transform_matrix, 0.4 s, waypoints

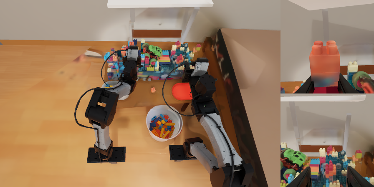R 349 -212 365, 100 0 -1, 0 -100 0, 42. L 527 75 292, 99 0 13, 1 -100 -3, 24. Camera -131 46 927, 50 -2 -87, -3 -100 0
right matrix: 0.013 -0.004 1.000 0.349 0.002 -1.000 -0.004 -0.212 1.000 0.002 -0.013 0.365; gripper: 0.042
left matrix: -0.129 0.006 0.992 0.527 -0.029 -1.000 0.002 0.075 0.991 -0.028 0.129 0.292; gripper: 0.024

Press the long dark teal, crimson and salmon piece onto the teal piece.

right matrix: 0.013 -0.005 1.000 0.349 0.003 -1.000 -0.005 -0.212 1.000 0.003 -0.013 0.365; gripper: 0.043
left matrix: -0.099 0.003 0.995 0.529 -0.031 -1.000 0.000 0.074 0.995 -0.031 0.100 0.285; gripper: 0.000
